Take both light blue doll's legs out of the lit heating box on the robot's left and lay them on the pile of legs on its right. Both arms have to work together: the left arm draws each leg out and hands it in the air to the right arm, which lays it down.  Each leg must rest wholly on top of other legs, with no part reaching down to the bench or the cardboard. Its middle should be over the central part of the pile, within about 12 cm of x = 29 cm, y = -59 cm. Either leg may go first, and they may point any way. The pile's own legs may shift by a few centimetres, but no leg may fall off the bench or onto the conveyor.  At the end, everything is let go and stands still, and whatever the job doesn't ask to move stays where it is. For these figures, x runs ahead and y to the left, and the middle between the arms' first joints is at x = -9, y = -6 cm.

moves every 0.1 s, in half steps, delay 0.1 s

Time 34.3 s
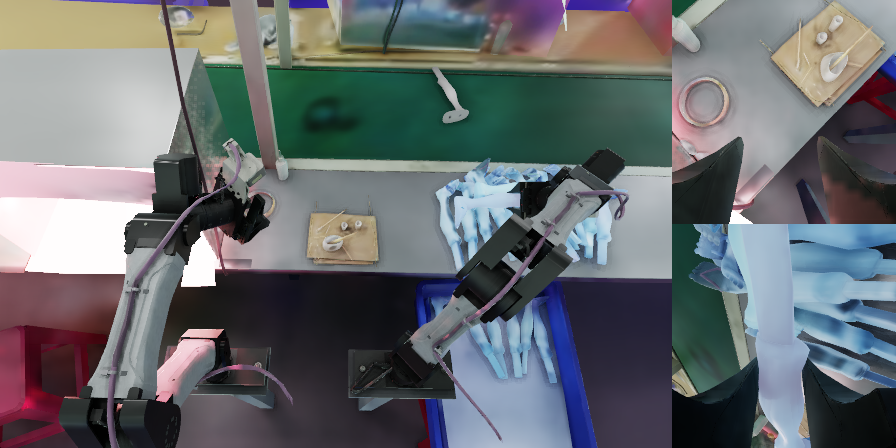C561 R614691374514585551494552415031 L467668352562552558567503426056

R627520516508510502490
R597518514506506502490
R574516510506504502490
R537510510506500504490
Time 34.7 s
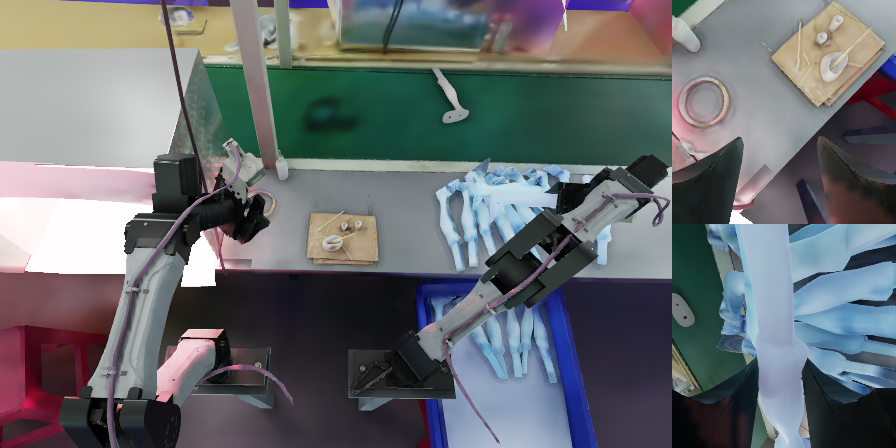C561 R633693375518584550487553416031 L467668352562552558567503426056

R515508511506496504490
R504508508504494504490
R502510508504494504490
R500512508504494504490
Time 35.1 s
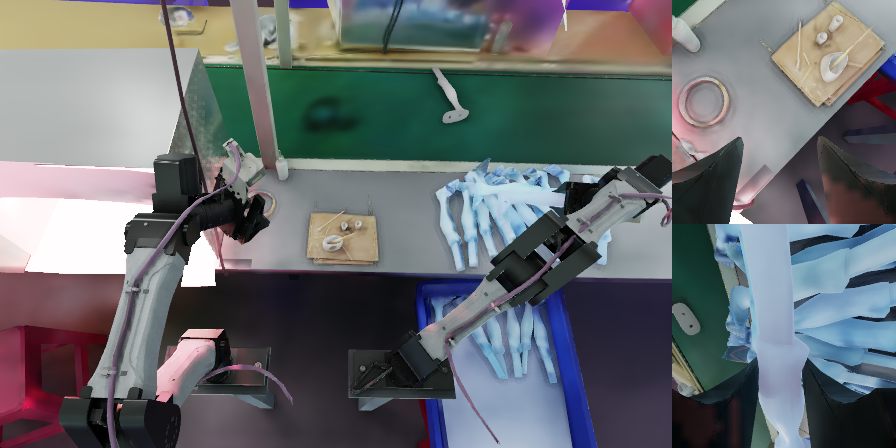C561 R635693376519584551486553416031 L467668352562552558567503426056

R500514508504494504490
R500512506504496504490
R500506504
hold
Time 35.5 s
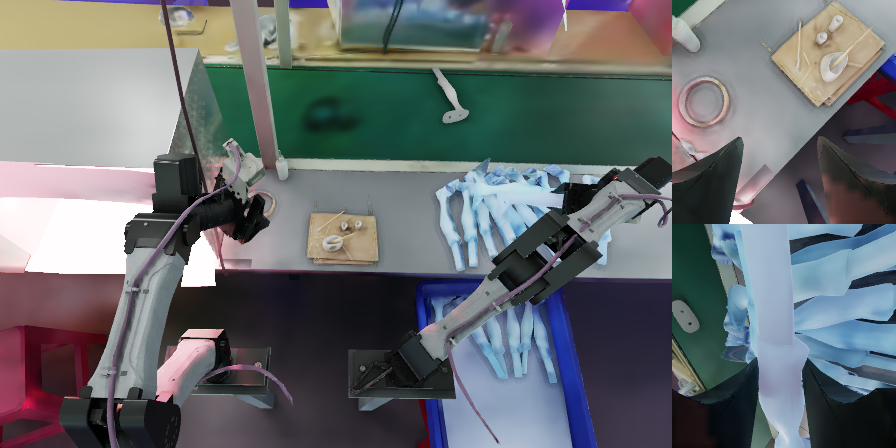C561 R634695376516584552486554417031 L467668352562552558567503426056

hold
hold
hold
hold
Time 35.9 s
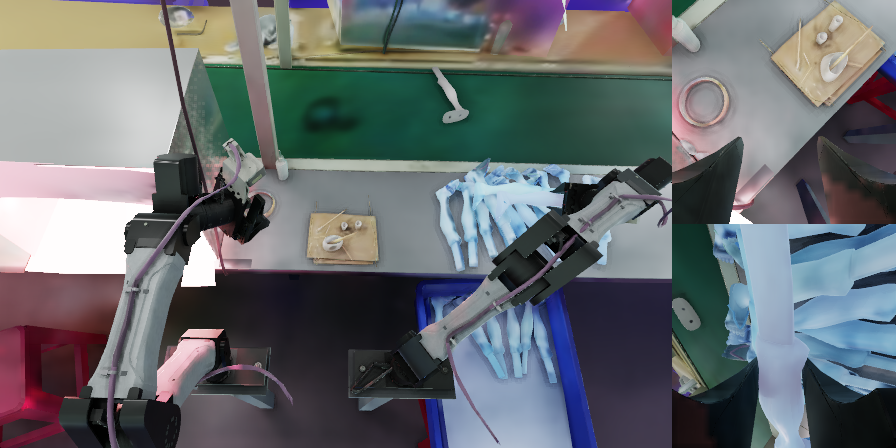C561 R634695377516584553487554417031 L467668352562552558567503426056

hold
hold
R502514500
R504530504
R502546504
